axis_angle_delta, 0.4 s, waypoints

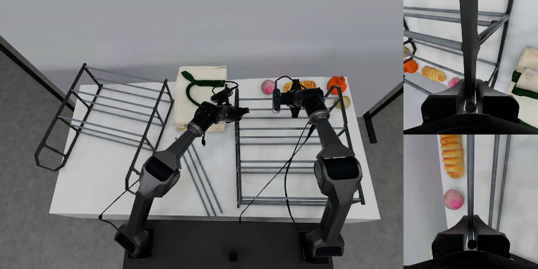R 542 -267 186, 50 3 -87, -87 0 -50, 7. L 474 -59 178, 35 -45 -82, 1 88 -48, 13. Camera 18 7 1084, 38 8 -92, 2 -100 -8

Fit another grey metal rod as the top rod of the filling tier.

right position: 0.1 0.2 -0.1; rotation: 0.21 -0.03 0.98 0.6; gripper: 0.0
left position: 0.1 0.4 -0.1; rotation: 0.88 -0.11 0.47 0.7; gripper: 0.0
